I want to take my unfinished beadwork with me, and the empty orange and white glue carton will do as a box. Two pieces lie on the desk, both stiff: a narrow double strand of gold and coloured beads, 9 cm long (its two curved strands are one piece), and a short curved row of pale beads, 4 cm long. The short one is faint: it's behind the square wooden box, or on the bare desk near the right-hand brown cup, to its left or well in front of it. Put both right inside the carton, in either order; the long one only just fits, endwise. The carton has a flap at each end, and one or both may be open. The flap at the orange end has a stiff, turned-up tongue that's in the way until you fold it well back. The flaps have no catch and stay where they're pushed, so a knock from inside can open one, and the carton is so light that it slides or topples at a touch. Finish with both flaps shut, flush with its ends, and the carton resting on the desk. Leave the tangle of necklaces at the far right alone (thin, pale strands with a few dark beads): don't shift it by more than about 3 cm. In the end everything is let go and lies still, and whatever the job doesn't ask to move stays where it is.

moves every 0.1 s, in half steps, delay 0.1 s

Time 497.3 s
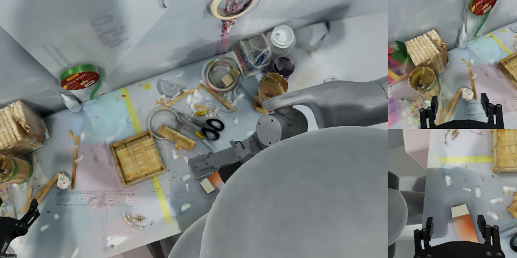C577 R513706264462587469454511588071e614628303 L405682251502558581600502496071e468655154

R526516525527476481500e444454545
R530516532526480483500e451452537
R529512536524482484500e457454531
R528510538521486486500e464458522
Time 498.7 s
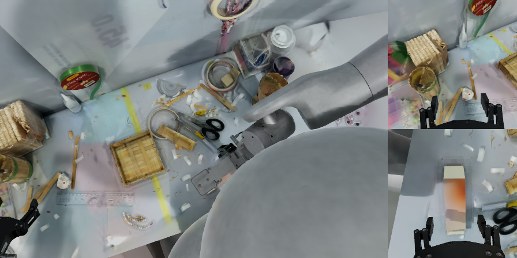C577 R523711274485598489437499578071e598615314 L405682251502558581600502496071e468655154

R488544490502500494500
R487548490504500495500
R494546492503500497488e458516506
R498542493501500498488e465504506
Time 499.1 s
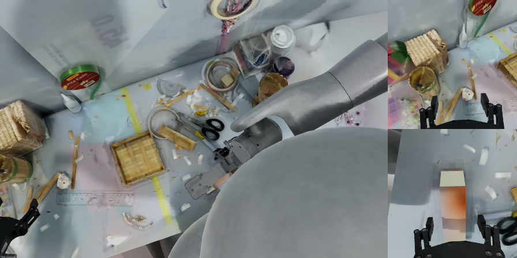C577 R521720272488599490438500578068e592620315 L405682251502558581600502496071e468655154

R501530503501500498460
R499520502501500498465
R500510500501500498460
R500502500500500500462
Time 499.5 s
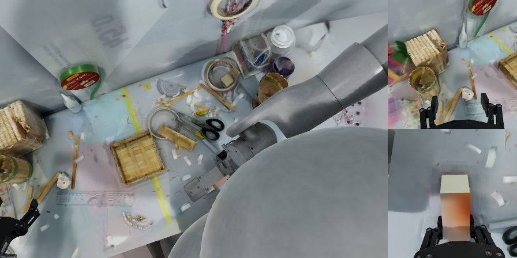C577 R521724273489599491437500578038e589621315 L405682251502558581600502496071e468655154

R500502500500500500462
R500504500500500500462e495494503
hold
hold
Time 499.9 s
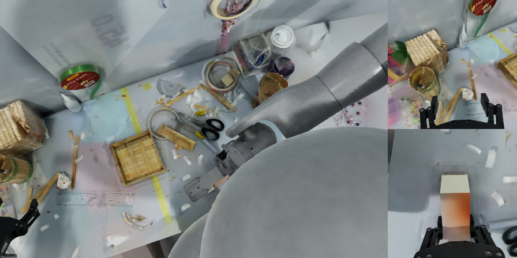C577 R521724273489599491437500578038e589620315 L405682251502558581600502496071e468655154

hold
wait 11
R499488502498508512490 L533506516493502487491
R499472504497516522490 L565510533487506473491
R500460513493528529490 L599514552482510463478e453478490
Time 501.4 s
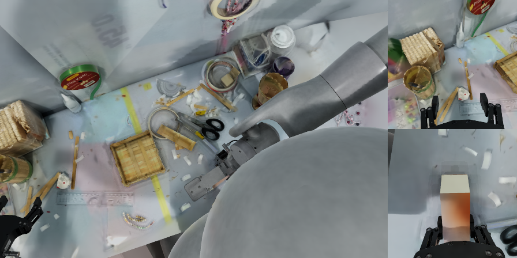C577 R521721273481598491441496581038e595620313 L411684254509561578600492496064e465654154

R492454520491536535490 L616516559480510458483e440482498
R490462531484548531490e604492457 L626522558476512457475
R488472532475556526490e588500454 L625518562478512457483
R484478543476558524490 L624516558479510460475
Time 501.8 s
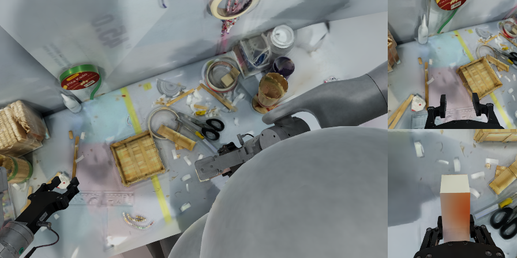C577 R517713277457590490470496595038e613619307 L435688266534567567591460494036e456653156

R484482543476558524490 L627516550481508461483
R484484543474558521490 L629516538484506466483e435474507
R484486543473556521490 L629528522479506473490e442474503
R485488541469554513490 L642532507479504474492e481496507
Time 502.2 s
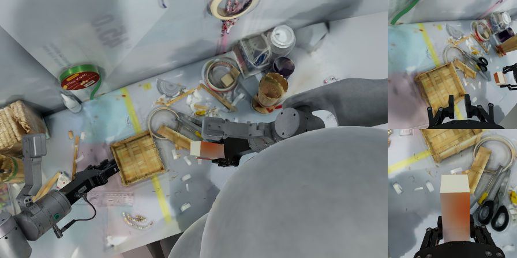C577 R512709285439579495510513599038e623621300 L459691274551564558579439498014e450656161

R488492538462554507490 L646530502482502478500
R484490539460552506490 L640524495488500479500
R485490541461552505490 L636520494489498480500e561526500
R484490543461552505490 L632522493489496482500e556516496
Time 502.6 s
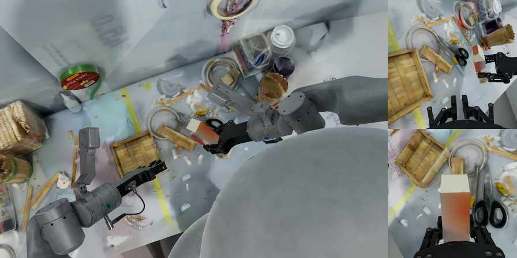C577 R509706292434575497544541580038e626623297 L486697274559562551570429506010e455659162

R481490540462550507490 L628524492488496484500
R485494533469540505490 L609530507493498487491
R488496526476532503490 L588534521496498492491e505518523
R493498515489516501490 L557532524e479516527
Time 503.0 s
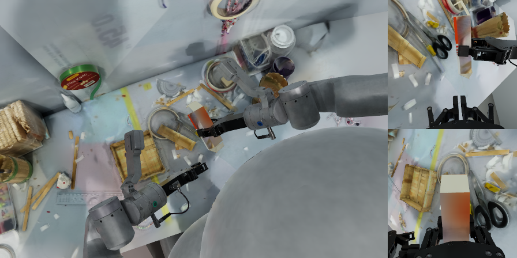C577 R506705299431573500562559551038e626624297 L508703275563560550564424512000e463663164

R498500506 L538528520
L517518514
L506504506e492502506
Le489498501
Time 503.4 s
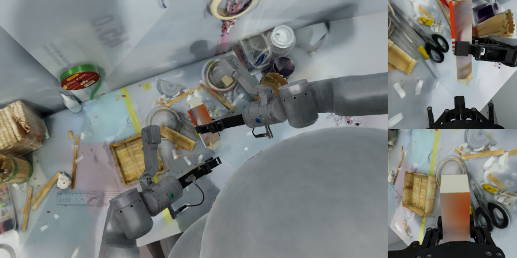C577 R506705299431573501563559550038e625625297 L513707278563560549563424512000e461665167

hold
hold
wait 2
L511504512
L519508525503500499500
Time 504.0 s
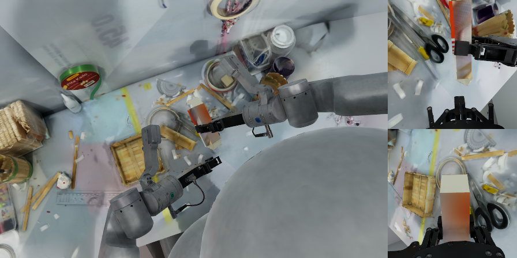C577 R506705300431573501563559550038e625625297 L513707278563560549564424512000e460665169

L516504534e492518533
L508498534e484516537
L498496527
L493494521
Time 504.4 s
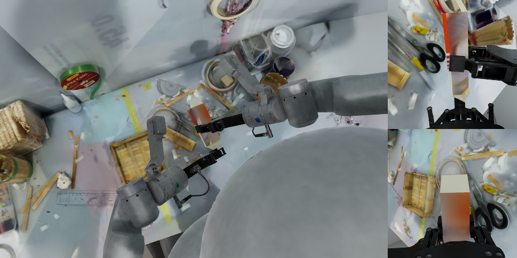C577 R506705300431573501563559550038e625625297 L515708285563559550563423511000e459668174

L493496515
L494498513e472500514
L496500505e467496511
hold
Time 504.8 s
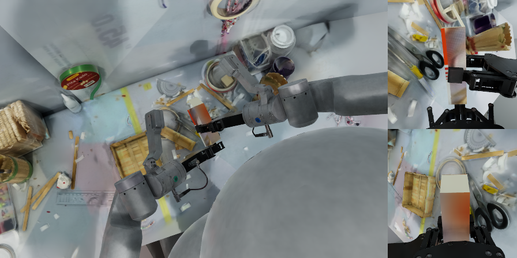C577 R506705300431573501563559550038e625625297 L514707287563559550563423511000e457669176

L496502486
L493502475
L470502468
L447502467e447460469
